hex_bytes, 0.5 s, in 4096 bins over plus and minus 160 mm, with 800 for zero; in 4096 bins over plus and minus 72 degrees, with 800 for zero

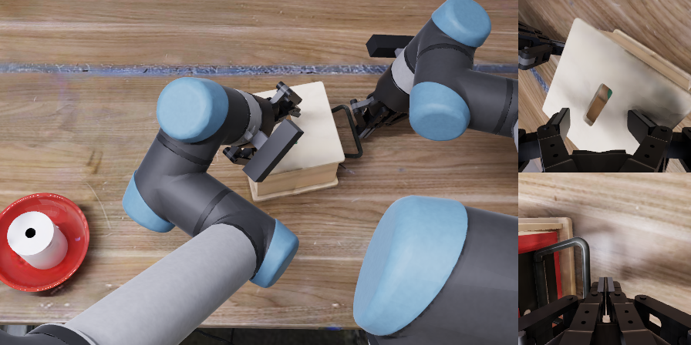R 182 997 515, -33 94 -8, 92 34 20, 1. L 31 909 470, 39 85 35, -62 53 -58, 60. Camera 1046, 0 92 40, 100 0 0

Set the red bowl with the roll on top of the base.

7C189B56A77180F7FC83A79C70F6B57AA7FB8034CB
